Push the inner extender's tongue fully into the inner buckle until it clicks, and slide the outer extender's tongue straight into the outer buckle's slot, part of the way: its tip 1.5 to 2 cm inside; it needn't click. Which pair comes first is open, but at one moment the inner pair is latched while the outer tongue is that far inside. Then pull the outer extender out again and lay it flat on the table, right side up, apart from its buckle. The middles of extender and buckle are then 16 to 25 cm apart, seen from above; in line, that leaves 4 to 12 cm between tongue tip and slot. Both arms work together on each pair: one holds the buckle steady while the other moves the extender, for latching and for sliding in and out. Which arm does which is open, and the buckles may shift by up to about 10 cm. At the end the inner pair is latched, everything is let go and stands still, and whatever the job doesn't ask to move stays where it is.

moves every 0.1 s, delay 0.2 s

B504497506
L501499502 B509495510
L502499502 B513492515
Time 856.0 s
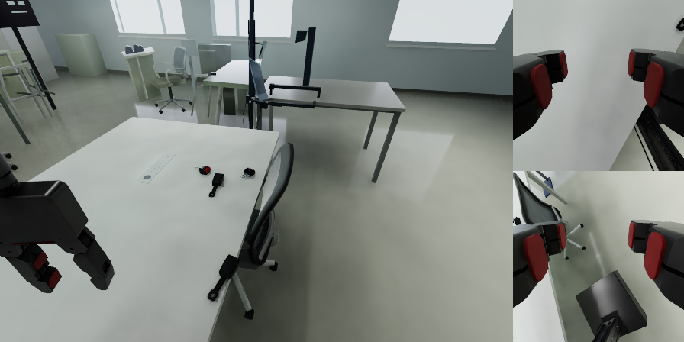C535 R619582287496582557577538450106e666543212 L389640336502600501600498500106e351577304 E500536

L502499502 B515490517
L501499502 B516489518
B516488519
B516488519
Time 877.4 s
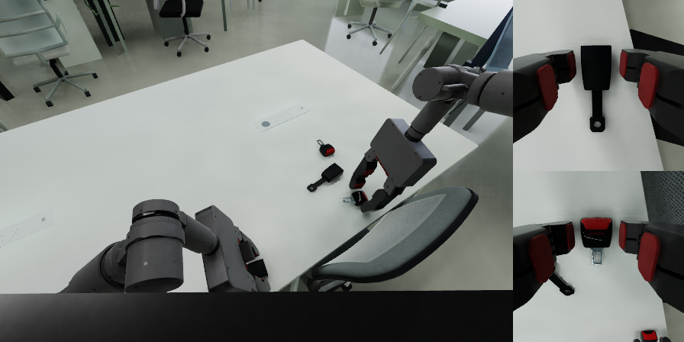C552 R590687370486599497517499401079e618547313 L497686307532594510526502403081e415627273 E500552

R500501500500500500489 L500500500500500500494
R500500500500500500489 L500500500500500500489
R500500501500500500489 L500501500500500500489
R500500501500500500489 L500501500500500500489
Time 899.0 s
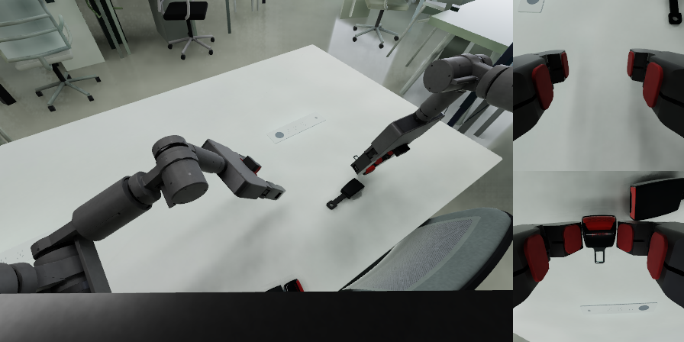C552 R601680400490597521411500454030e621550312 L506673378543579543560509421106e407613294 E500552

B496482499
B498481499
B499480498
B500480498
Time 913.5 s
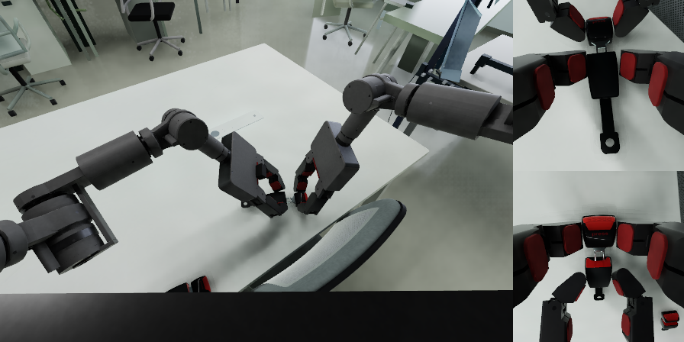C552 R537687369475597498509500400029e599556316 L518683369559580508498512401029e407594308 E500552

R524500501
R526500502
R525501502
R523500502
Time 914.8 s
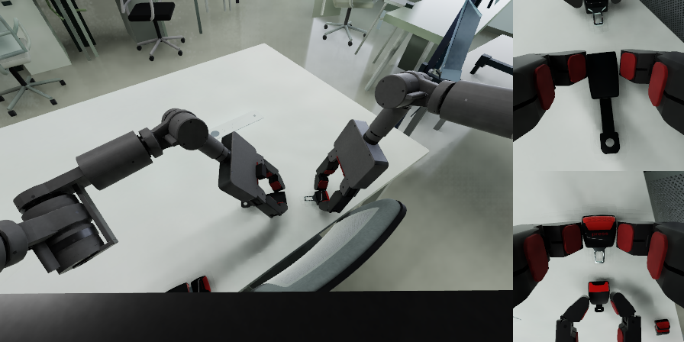C552 R555687371475597498509500400029e611555315 L518682369559580508498512401029e407594308 E500552

R500497500500500500540 L500498497500500500540
R500497499500500500540 L499497497500500500540
R500496499500500500540 L500496497500500500540
R500496499500500500534 L499497499500500500531
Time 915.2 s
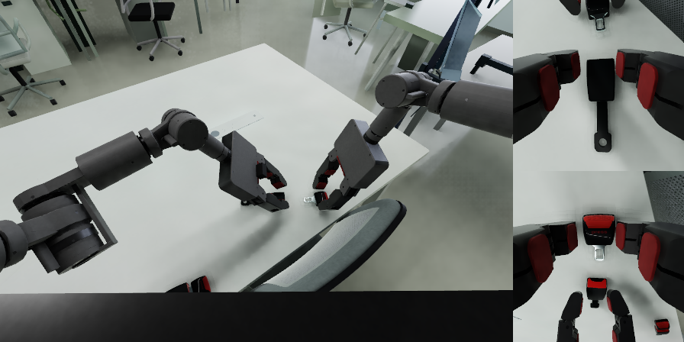C552 R555687371475597498509500400069e611555315 L518682369559580509497513401070e406594308 E500552

R501496500500500500514 L499497500500500500509
R502495500 L497495499
R502493500 L495493499
R504486500 L489487498
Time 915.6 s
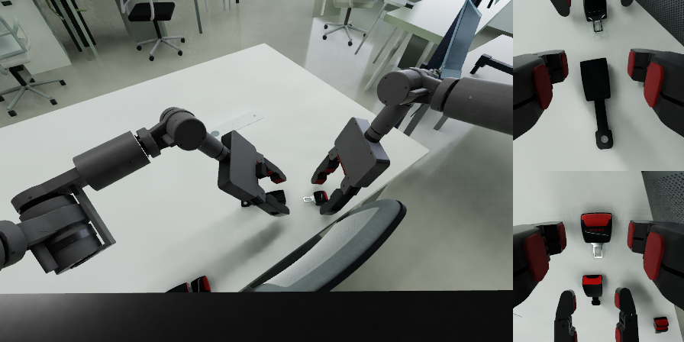C552 R555685371475597498509501400106e612553315 L518680368559580509497513401106e405595308 E500552

R506480500 L484480498
R507472501 L479473497
R509467501 L475469497
R509470501 L477471497
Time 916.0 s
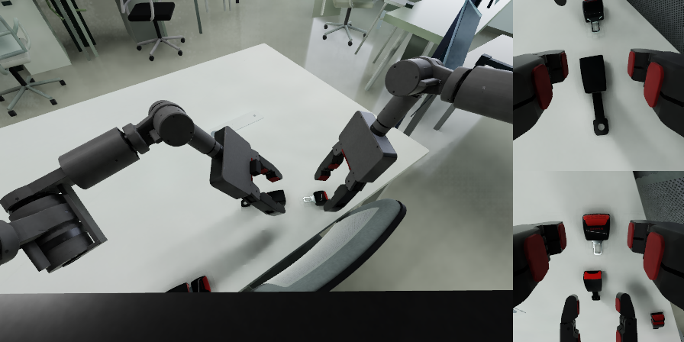C552 R557678371475597498509500400106e614549314 L513674367559580508497512401106e400595308 E500552

R508474501 L480475497
R504482501 L486484498
R503490500 L490490499
R502495500 L495495500
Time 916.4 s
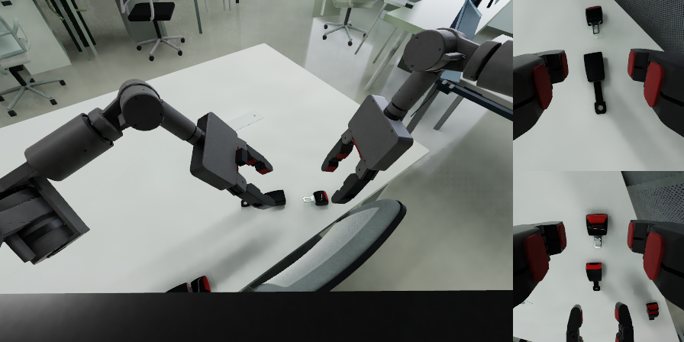C552 R560666371475597498509500400106e617543312 L504662366559580508497512401106e392592310 E500552

L499500500
hold
hold
hold
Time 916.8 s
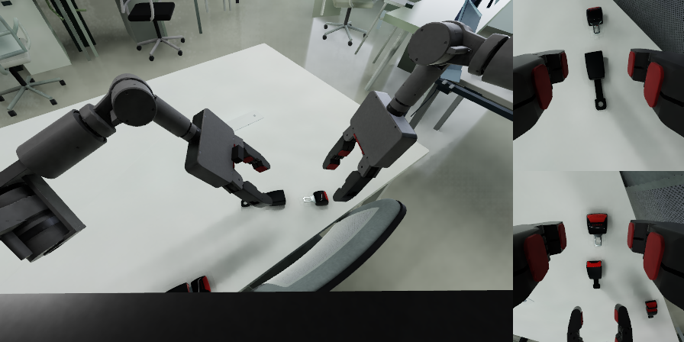C552 R561664371475597498509500400106e617542312 L502660365559580508497512401106e390591310 E500552

hold
hold
hold
hold
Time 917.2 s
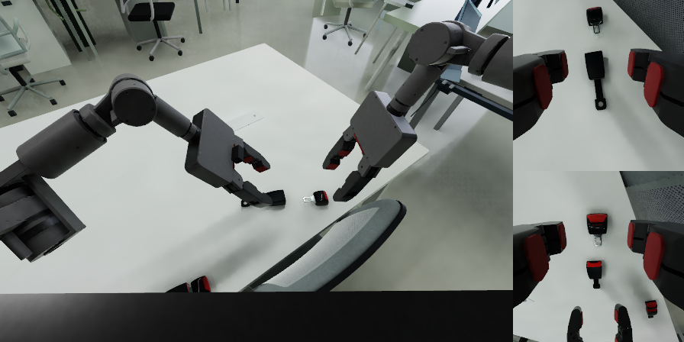C552 R561664371475597498509500400106e617542312 L502660365559580508497512401106e390591310 E500552

hold
hold
hold
hold
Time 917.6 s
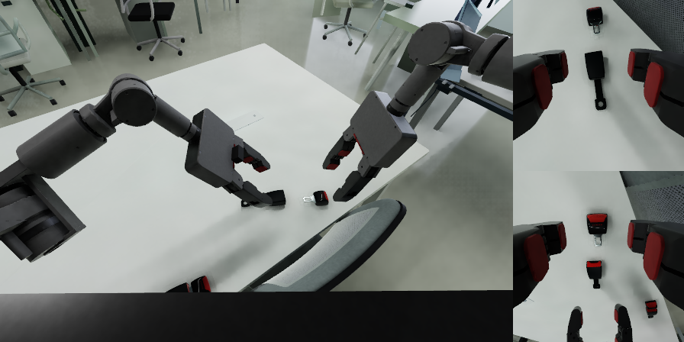C552 R561664371475597498509500400106e617542312 L502660365559580508497512401106e390591310 E500552

hold
hold
hold
hold
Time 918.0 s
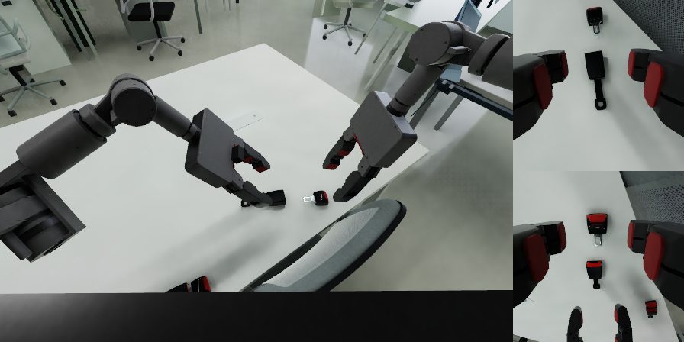C552 R561664371475597498509500400106e617542312 L502660365559580508497512401106e390591310 E500552

done
